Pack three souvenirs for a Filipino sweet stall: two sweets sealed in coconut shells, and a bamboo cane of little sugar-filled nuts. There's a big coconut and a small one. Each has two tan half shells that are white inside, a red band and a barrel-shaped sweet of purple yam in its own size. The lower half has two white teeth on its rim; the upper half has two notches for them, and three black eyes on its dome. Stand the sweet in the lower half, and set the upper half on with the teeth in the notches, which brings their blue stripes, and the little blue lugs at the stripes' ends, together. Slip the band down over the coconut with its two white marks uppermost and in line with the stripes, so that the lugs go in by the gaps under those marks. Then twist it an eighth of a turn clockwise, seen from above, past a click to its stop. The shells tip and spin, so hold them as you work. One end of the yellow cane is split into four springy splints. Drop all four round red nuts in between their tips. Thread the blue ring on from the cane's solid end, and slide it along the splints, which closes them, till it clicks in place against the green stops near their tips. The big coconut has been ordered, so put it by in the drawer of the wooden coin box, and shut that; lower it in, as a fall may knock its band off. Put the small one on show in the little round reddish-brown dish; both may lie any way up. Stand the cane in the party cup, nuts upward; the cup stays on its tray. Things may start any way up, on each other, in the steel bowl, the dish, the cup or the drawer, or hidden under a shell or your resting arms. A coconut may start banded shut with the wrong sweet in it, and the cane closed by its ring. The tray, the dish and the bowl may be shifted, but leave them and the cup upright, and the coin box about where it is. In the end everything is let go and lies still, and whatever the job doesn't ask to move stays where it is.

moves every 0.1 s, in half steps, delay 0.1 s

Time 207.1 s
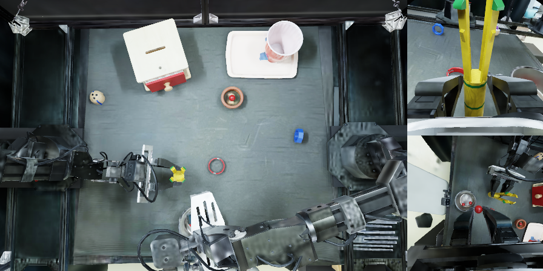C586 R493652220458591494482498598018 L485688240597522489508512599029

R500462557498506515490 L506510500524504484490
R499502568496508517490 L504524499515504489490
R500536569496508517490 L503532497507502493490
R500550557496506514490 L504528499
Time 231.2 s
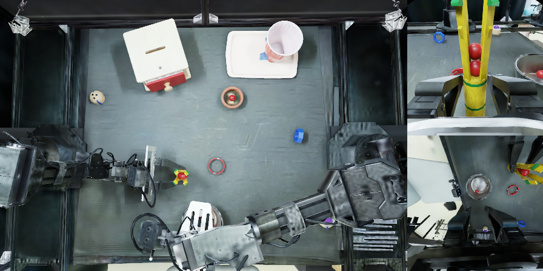C586 R498667208502599483516516597033 L486694240598516490510500599029

R508592479501504489500
R508566482500502492500 L497502497
R508566482500500492500 L496504498
R508576479500502492500 L497504497
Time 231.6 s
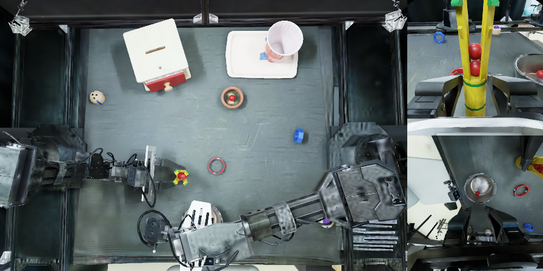C586 R499679206505598482519516597033 L486694240598516490510500599029

R510584481501502489500 L497504497
R511564482500502492500
R511556485500500492500 L497502497
R508552485500500492500 L497504497
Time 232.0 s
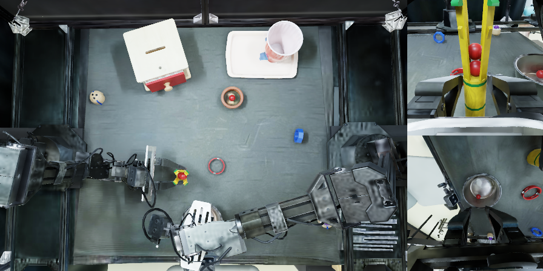C586 R499689205509598482522516596033 L486694240598516490510500599029

R508550485500500492500 L497502497
R509544486502502493500 L496504498
R509536486 L497502497
R509530489 L497504497
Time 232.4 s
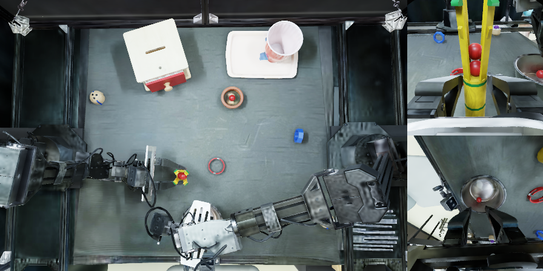C586 R500696204511598482523515596033 L486694240598516490510500599029

R508528491500500494500
R508528491 L497504497
R509528492 L497502497
R506526492
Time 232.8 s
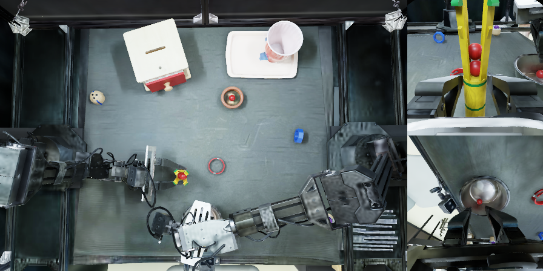C586 R500699203512598481524515596033 L486694240598516490510500599029

R509522492 L497502497
R510516493 L497502497
R509512492 L499504499
R508510491 L497504497
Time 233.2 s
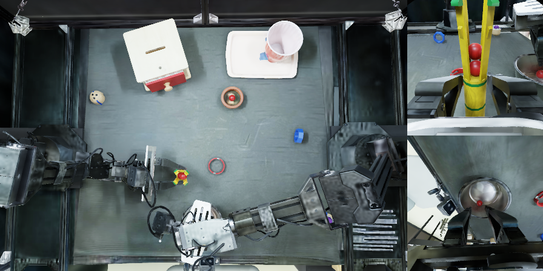C586 R500700203512598481524515596033 L486694240598516490510500599029

R509510492 L497502497
R508510491 L497502497
R506508495
R504504499 L497504497
L497504497
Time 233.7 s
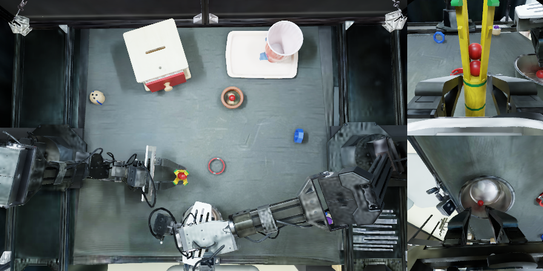C586 R501701202513597482523515596033 L486694240598516490510500599029

L497504497
L497502497
L499502496
L497504497
L497504497
hold
R504506502502496485494 L497504500
R508512506506494471494 L497504497
R508510506508492466500
R504506507506492468500 L497502497
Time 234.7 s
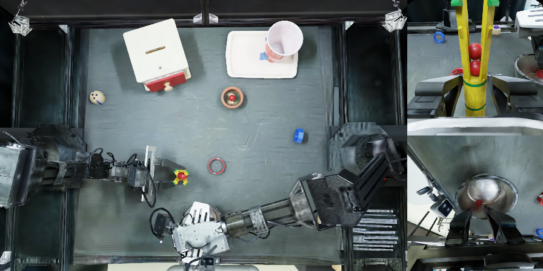C586 R503704202528595486522508597028 L486694240598516490510500599029

R503506503503494479500 L497504497
R501510501502496487500 L496504498
R500512500 L497502497
R499510501 L497502497
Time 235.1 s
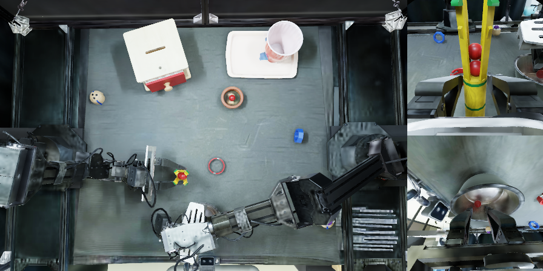C586 R505707203540591489519503598028 L486694240598516490510500599029

R497508500 L496506498
R500510500 L497504497
R501510499 L497502497
R503510497 L497502497
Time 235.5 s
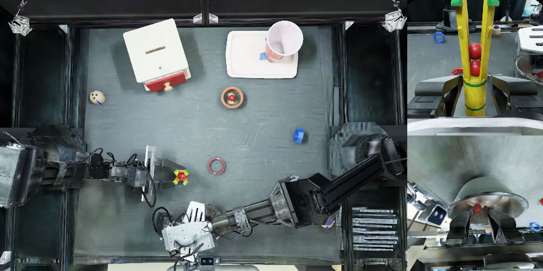C586 R505710203540591489520503598028 L486694240598516490510500599029

R503506497 L497502497
R502500496 L497502497
hold
R502500496
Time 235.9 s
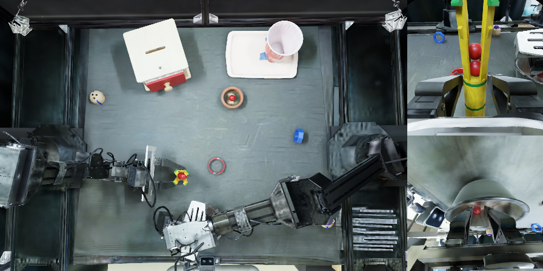C586 R505711203539591489521503598028 L486694240598516490510500599029

L496504498
R500500494
R500500497 L497502497
hold
L497504497
R502500496
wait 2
R499498496 L497502497
R499500496
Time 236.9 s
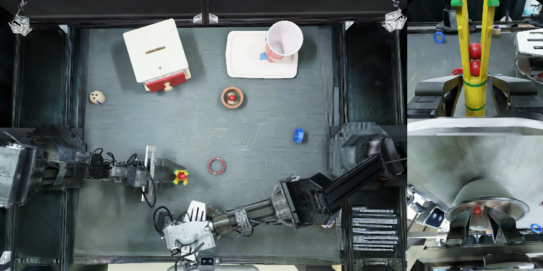C586 R505711203539591489520503598028 L486694240598516490510500599029

R502500496 L496504498
L497504497
R500500497499498501472 L497502497
R500500497500498500472 L497504497
R499500496499498501483 L497504497
R500502497500500500483 L497502497
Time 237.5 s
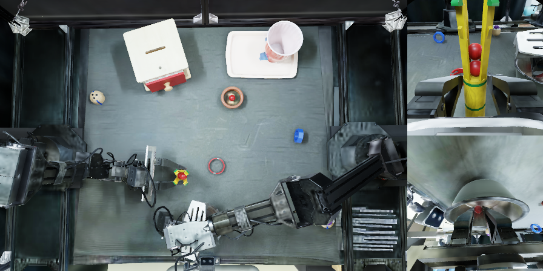C586 R505711203539591489520503598018 L486694240598516490510500599029

R499500496499500501483 L497502497
hold
L497504497
L497504500
L497502497
L497502497
L497502497
L496504498
L497504497
L497502497
hold
L497504500
L497502497
L497502497
R501462499 L497504497
R500426500 L497504497
R497394503500500503490 L496504498
R488370508501500510490 L497502497
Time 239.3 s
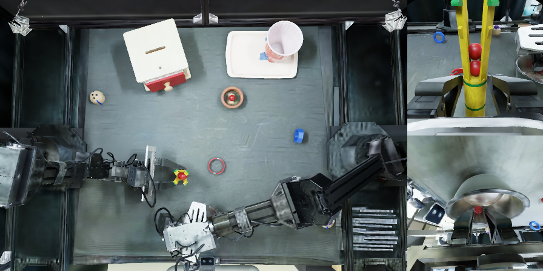C586 R506705202541590490519503598018 L486694240598516490510500599029

R479364527500498524490
R472364544501496537490
R466364558503496546490 L497502497
R465370569504496547490 L497504500
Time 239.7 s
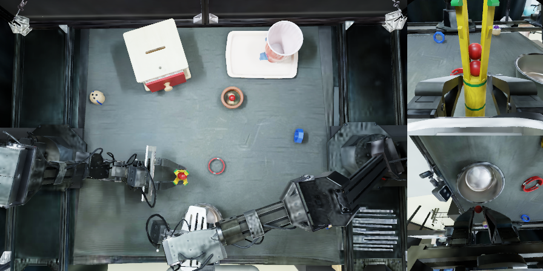C586 R503685206527596491514505599018 L486694240598516490510500599029

R466376573503496546490 L499502499
R467378575503496546490 L497504497
R466392573504496547490 L497504497
R468406572504496547490 L496504498
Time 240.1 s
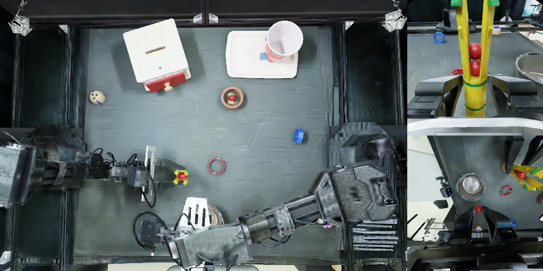C586 R498667216501600493507506600018 L486694240598516490510500599029

R469428571503496546490 L497504497
R466444573504496547490 L497504497
R466468573504496547490 L497506497
R468482572504496547490 L497502497
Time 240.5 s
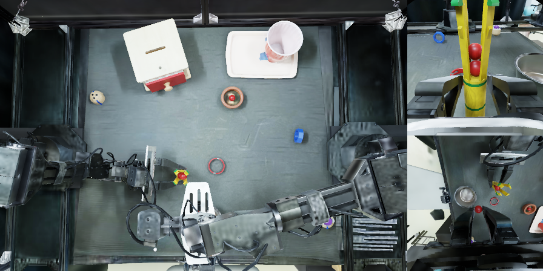C586 R492659225475597494499506600018 L486694240598516490510500599029

R469492571503496546490
R469496568503496543490 L497502497
R476492554504500531490 L497502497
R482494546503500527490 L497504500
